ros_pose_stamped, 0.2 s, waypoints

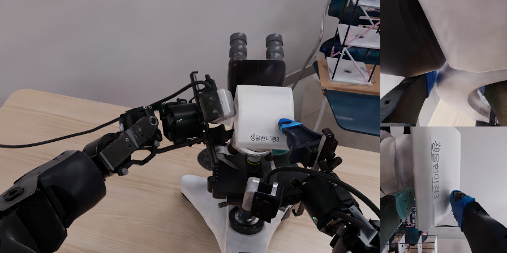R 393 -51 340, 85 53 -8, 10 -1 99, 34. L 493 8 267, 58 -79 -22, -76 -43 -48, 32. Camera -4 -9 798, 63 15 -76, 23 -97 0
right_pose: {position: {x: 0.3932, y: -0.0505, z: 0.3403}, orientation: {x: 0.377, y: 0.630, z: 0.604, w: 0.311}}
right_gripper: {position: 0.0344}
left_pose: {position: {x: 0.4931, y: 0.0075, z: 0.2671}, orientation: {x: 0.584, y: -0.517, z: 0.612, w: 0.131}}
left_gripper: {position: 0.0318}

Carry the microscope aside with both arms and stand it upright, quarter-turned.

right_pose: {position: {x: 0.4000, y: -0.0497, z: 0.3614}, orientation: {x: 0.361, y: 0.613, z: 0.622, w: 0.327}}
right_gripper: {position: 0.0000}
left_pose: {position: {x: 0.5018, y: 0.0086, z: 0.2787}, orientation: {x: 0.578, y: -0.509, z: 0.626, w: 0.123}}
left_gripper: {position: 0.0000}
